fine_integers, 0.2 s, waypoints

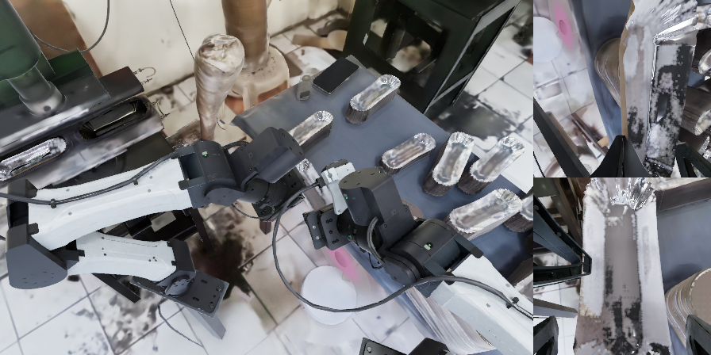R 190 0 213, 47 52 -72, 74 -68 0, 83. L 199 59 209, 47 -43 -77, 57 -51 64, 0. Camera -120 1 790, 49 19 -85, 36 -93 0
18961,42,21307,-24327,-10700,-9887,8318,19863,5890,20907,22711,10131,3607,11

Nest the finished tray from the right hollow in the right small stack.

18925,98,21221,-24226,-10743,-9884,4964,19897,5852,20949,22694,10237,3660,0
